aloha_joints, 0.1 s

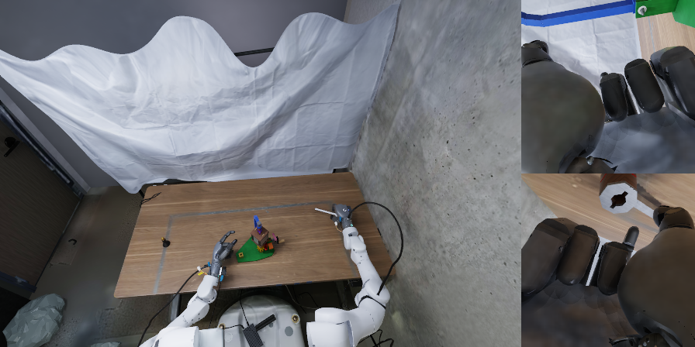R joints -32 -56 -40 -59 -26 3 -17, 678 -481 48, 41 -8 -91, -83 38 -40, 24, tips -69 -148 219, -67 -180 219, -31 -144 124, -10 -148 121, 4 -149 111. L joints 59 42 43 -96 -43 -29 17, 499 94 149, 39 -88 28, 82 18 -54, 76, tips -63 119 229, -62 209 230, -23 143 133, -4 147 129, 11 154 118. Camera -90 -40 1311, 67 -1 -75, -6 -100 -3
[1.028, 0.725, 0.752, -1.675, -0.758, -0.508, 0.300, 0.81, -0.063, 0.119, 0.229, -0.062, 0.209, 0.230, -0.023, 0.143, 0.133, -0.004, 0.147, 0.129, 0.011, 0.154, 0.118, -0.554, -0.975, -0.701, -1.029, -0.457, 0.049, -0.302, 0.26, -0.069, -0.148, 0.219, -0.067, -0.180, 0.219, -0.031, -0.144, 0.124, -0.010, -0.148, 0.121, 0.004, -0.149, 0.111]

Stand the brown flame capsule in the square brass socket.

[1.028, 0.725, 0.752, -1.675, -0.758, -0.508, 0.300, 0.83, -0.063, 0.120, 0.229, -0.062, 0.209, 0.230, -0.023, 0.143, 0.133, -0.004, 0.147, 0.129, 0.011, 0.155, 0.117, -0.496, -0.910, -0.735, -0.894, -0.485, 0.105, -0.347, 0.28, -0.068, -0.149, 0.219, -0.067, -0.180, 0.219, -0.031, -0.144, 0.124, -0.010, -0.148, 0.122, 0.004, -0.150, 0.111]
